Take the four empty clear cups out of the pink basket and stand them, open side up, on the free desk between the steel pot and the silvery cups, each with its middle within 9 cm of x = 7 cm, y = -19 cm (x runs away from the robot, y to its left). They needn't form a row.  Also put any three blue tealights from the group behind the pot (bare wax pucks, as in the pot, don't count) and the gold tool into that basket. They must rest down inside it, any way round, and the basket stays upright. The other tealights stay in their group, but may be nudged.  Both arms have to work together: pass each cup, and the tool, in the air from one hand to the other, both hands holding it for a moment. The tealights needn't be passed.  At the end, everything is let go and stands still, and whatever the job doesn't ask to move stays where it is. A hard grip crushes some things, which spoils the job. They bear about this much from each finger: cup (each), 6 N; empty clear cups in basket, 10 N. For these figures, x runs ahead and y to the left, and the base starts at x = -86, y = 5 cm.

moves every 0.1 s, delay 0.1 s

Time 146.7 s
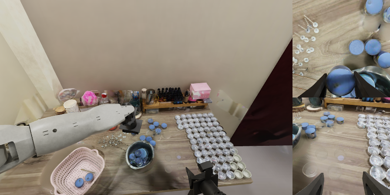C540 R547665320474538589596499528054e612644176 L478666366506597525597500477038e394585283 E500540

L471496478499495499500
L475497489499496500500
L475499488499496501500
L474498484500496501500
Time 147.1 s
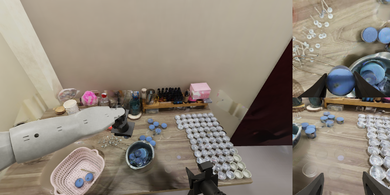C540 R547665320474538589596499528054e612644176 L468664361504597524599500483038e387584277 E500540

L473497477499495499500
L476499486499496500500
L474499487499496501500
L473498483499495501500
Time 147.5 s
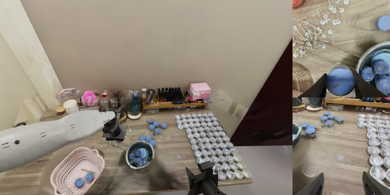C540 R547665320474538589596499528054e612644176 L459663354503597523599500489038e380582270 E500540

L471498478499495500500
L476499487499496501500
L476499487499496500500
L475498483499496500500
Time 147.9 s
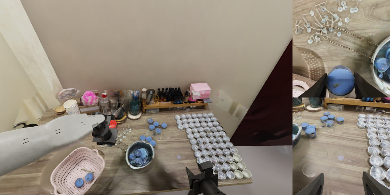C540 R547665320474538589596499528054e612644176 L449662348501597523600500494038e374579262 E500540

L470498477499495500500
L476499486499496500500
L477500486499496500500
L475498482499495500500
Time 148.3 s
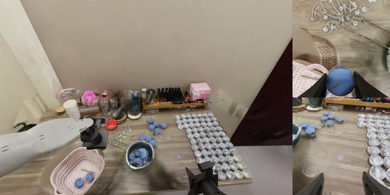C540 R547665320474538589596499528054e612644176 L440662342500598522600500500038e368577254 E500540

L471498477498495500500
L476500485499496500500
L477500486499496500500
L475499482499496500500
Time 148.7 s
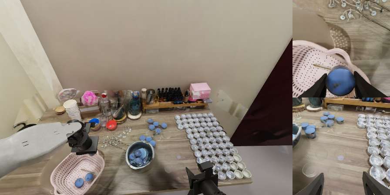C540 R547665320474538589596499528054e612644176 L431661335499598520600500506038e364574245 E500540

L471498478499495500500
L476499485499496501500
L477501485499496500500
L476501483499495500500
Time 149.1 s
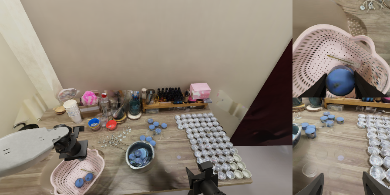C540 R547665320474538589596499528054e612644176 L421661329497598519599501511038e360571237 E500540

L471502478498494500500
L472516481499495500500
L481528487499497500500
L487534489
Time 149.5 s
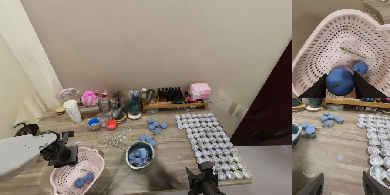C540 R547665320474538589596499528054e612644176 L411666322496598518598501517038e358570230 E500540

L496532493e503514500
L500527499e504516502
L502527500e504516504
L502530495
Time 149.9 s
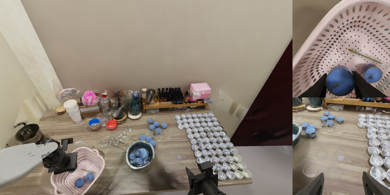C540 R547665320474538589596499528054e612644176 L410674322496598518598500518038e359573230 E500540

L502526492
L502515497
L501507503
L500506503
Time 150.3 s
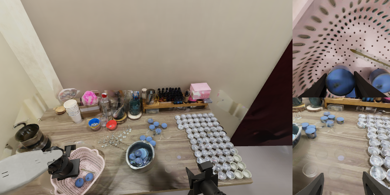C540 R547665320474538589596499528054e612644176 L410682319496599516598501517038e360576232 E500540

L501507502
L501508501
L501508500
L501505500
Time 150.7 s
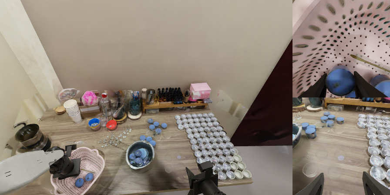C540 R547665320474538589596499528054e612644176 L410684320497599517598501517038e360577232 E500540

L501503499
hold
hold
hold
L501500501500500500509
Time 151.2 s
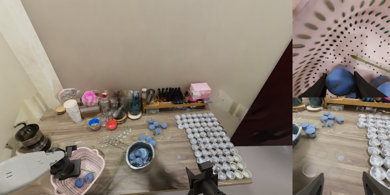C540 R547665320474538589596499528054e612644176 L410685320497599516598501517038e360577233 E500540

L501500501500500500509
L500500501500499500506
hold
hold
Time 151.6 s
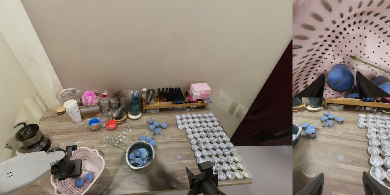C540 R547665320474538589596499528054e612644176 L411685320497599516598500518045e361578233 E500540

hold
L502494501
L503487503
L503483505
L505480507
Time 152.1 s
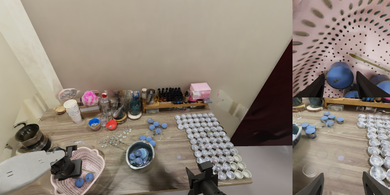C540 R547665320474538589596499528054e612644176 L412683320497599515598500518045e360577233 E500540

L503478507
L503478506
L509467497507500501500
L515456488513501502500
